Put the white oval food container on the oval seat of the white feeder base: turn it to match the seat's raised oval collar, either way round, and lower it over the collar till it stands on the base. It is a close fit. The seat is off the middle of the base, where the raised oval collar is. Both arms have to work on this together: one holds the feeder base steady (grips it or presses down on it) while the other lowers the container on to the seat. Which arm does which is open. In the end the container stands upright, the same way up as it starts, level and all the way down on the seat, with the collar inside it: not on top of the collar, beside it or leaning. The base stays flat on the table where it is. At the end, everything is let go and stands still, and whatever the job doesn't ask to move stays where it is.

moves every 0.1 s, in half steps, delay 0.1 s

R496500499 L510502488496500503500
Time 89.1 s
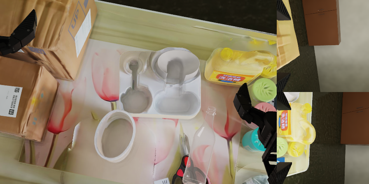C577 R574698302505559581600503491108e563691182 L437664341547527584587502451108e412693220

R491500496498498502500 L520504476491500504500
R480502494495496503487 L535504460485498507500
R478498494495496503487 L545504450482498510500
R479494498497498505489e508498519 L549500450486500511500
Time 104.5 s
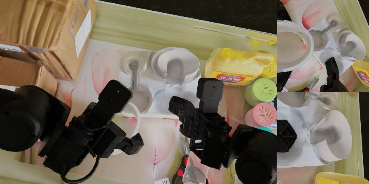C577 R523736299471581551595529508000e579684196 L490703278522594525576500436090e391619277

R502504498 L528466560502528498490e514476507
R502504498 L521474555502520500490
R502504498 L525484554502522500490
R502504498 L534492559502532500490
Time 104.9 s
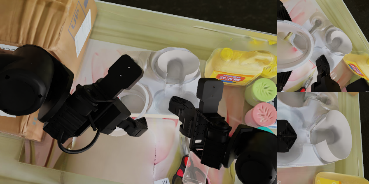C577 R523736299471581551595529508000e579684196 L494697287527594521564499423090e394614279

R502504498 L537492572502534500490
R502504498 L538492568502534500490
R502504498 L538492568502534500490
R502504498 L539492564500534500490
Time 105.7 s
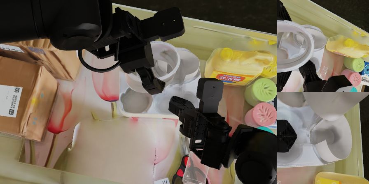C577 R523736299471581551595529508000e579684196 L511695310534594506518500402090e416611287

R502504498 L549502529500524500490
R502504498 L547500523500520500490
R502504498 L537500521500516500490
R502504498 L533500520500516500490
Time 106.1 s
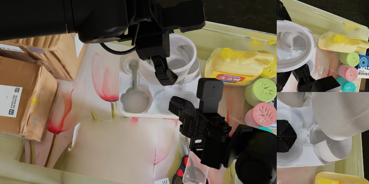C577 R523736299471581551595529508000e579684196 L521696315535594501502500400090e426610289

R502504498 L526500517500514500490
R502504498 L520500517500510500490
R502504498 L517500515500506500490
R502504498 L514500509500506500490
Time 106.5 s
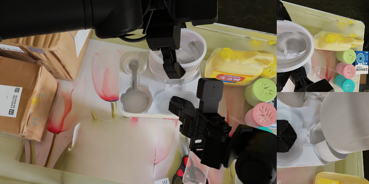C577 R523736299471581551595529508000e579684196 L526696318535594497492500400090e432610289

R502504498 L512500508500506500490
R502504498 L510500508500504502490
R502504498 L512500508500504500490
R502504498 L512498510500506500490e513510502
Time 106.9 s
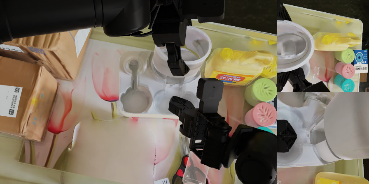C577 R523736299471581551595529508000e579684196 L529696319534594496488500401090e436610289

R502504498 L505500507
R502504498 L506500499
R502504498
R502504498
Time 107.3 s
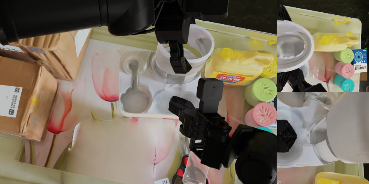C577 R523736299471581551595529508000e579684196 L530696320534594495486500401090e437611289

R502504498
R502504498
R502504498
R502504498
R502504498
R502504498 L500506498
R502504498 L499512496
R502504498 L499514496502498500490
R502504498 L498510498
R502504498 L498510498
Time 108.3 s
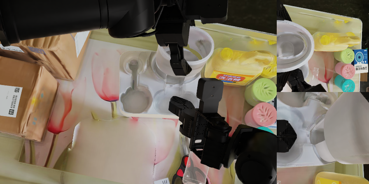C577 R523736299471581551595529508000e579684196 L530698319534594496487500401090e437612289

R502504498 L500512500
R502504498 L500514500
R502504498 L498516502
R502504498 L498516502
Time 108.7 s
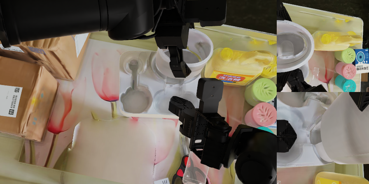C577 R523736299471581551595529508000e579684196 L530700319534594495487500401090e437613289

R502504498 L498516502
R502504498 L498516502
R502504498 L498516502
R502504498 L500516502e498520502
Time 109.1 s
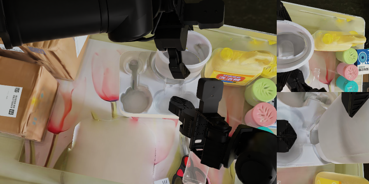C577 R523736299471581551595529508000e579684196 L530703319534594495487500401090e437615290

R502504498 L500510502e498518500
R502504498 L500510498
R502504498 L498512502
R502504498 L498516502
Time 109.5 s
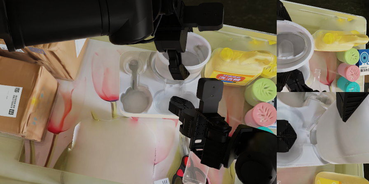C577 R523736299471581551595529508000e579684196 L530705319534594496487500401090e437618290

R502504498 L499516504
R502504498 L498516502
R502504498 L500516502
R502504498 L498516502
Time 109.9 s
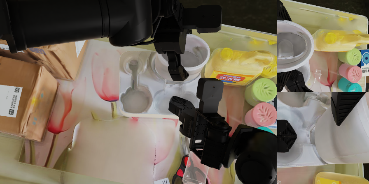C577 R523736299471581551595529508000e579684196 L530708319534594495487500401090e437620290

R502504498 L498514502
R502504498 L498510502
R502504498 L500504502
R502504498
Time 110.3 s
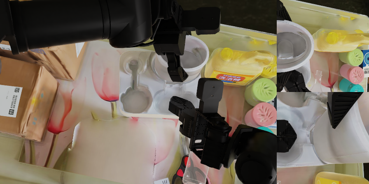C577 R523736299471581551595529508000e579684196 L530710319534594496487500401090e438621290

R502504498
R502504498
R502504498
R502504498
R502504498
R502504498 L500502500
R502504498 L500506500
R502504498 L498504500
R502504498 L498502500
R502504498
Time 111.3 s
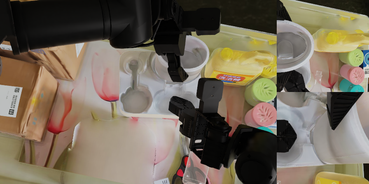C577 R523736299471581551595529508000e579684196 L530711319534594496487500401090e438621290

R502504498
R502504498
R502504498
R502504498
R502504498
R502504498 L500502500498500500519
R502504498 L500502500498500500519
R502504498 L502500498500500500516
R502504498 L504498497500500500508
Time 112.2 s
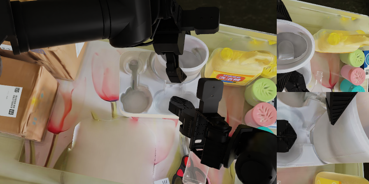C577 R523736299471581551595529508000e579684196 L529711320534594496487500401103e438621290

R502504498
R502504498
R502504498
R502504498
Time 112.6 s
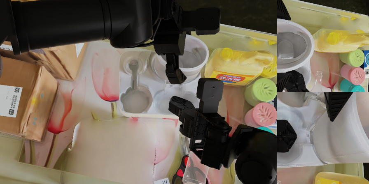C577 R523736299471581551595529508000e579684196 L530711319534594495487500401108e438621290

R502492498 L496488499
R502482498 L492476500
R502454500 L485452505
R503428504 L480434504
R506418501 L479424506
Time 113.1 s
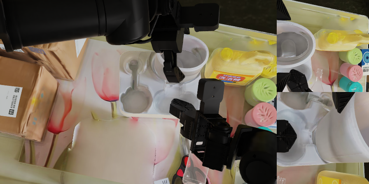C577 R524731296472583549596528508000e580684196 L527705319534594495487499401108e435618290

R510422490 L478426504
R512444489504500501532 L483444505e475482497
R513462493504500499532 L489462504e484494499
R507482495500500500526 L496484499
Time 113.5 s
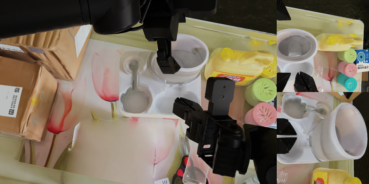C577 R525719294471582550595529508013e582683197 L524692320534594496487500401108e431611289

R500490502500500502511 L498496500
R501492506
R503492505
R503492505
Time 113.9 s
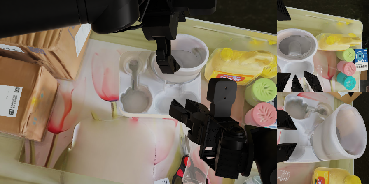C577 R526718293471582549595529508031e582683197 L523691320534594495487500401108e430611289

R501494506e492504500
R501496504e492504500
hold
hold
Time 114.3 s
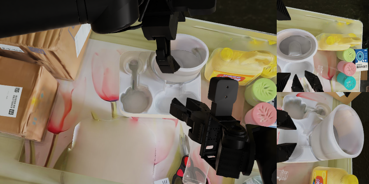C577 R526717293471582550595529508031e582683197 L523691320534594495487500401108e430611289

hold
hold
hold
hold
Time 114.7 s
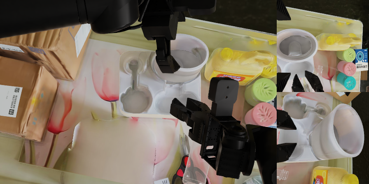C577 R526718293471582550595529508031e582683197 L523691320534594495487500401108e430611289

hold
hold
hold
hold
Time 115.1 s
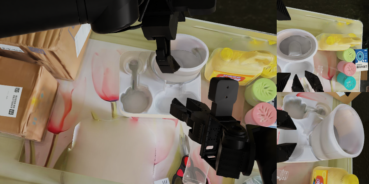C577 R526718293471582550595529508031e581683197 L523691320534594495487500401108e430611289

hold
hold
hold
hold
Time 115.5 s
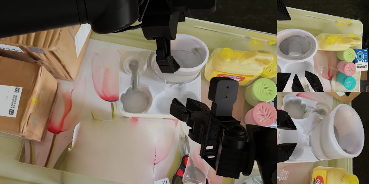C577 R526718293471582550595529508031e581683197 L523691320534594495487500401108e430611289

done
